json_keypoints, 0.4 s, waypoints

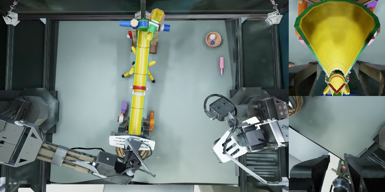R -100 -238 267, -24 9 -97, 50 -84 -20, 25. L -30 27 140, 65 -7 -76, 11 99 0, 47. Camera 3 -2 854, 7 0 -100, 0 -100 0
{"right": {"points": [-71.6, -248.7, 382.8, -111.7, -219.0, 271.4, -89.0, -257.0, 262.3]}, "left": {"points": [-107.3, 35.2, 231.1, -26.1, 60.4, 139.9, -33.4, -6.6, 139.9]}}

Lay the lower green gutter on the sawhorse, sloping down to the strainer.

{"right": {"points": [-70.9, -249.5, 382.7, -111.5, -219.3, 271.6, -88.5, -257.4, 262.1]}, "left": {"points": [-96.6, 33.2, 233.0, -17.0, 35.4, 142.5, -19.4, 12.9, 142.6]}}
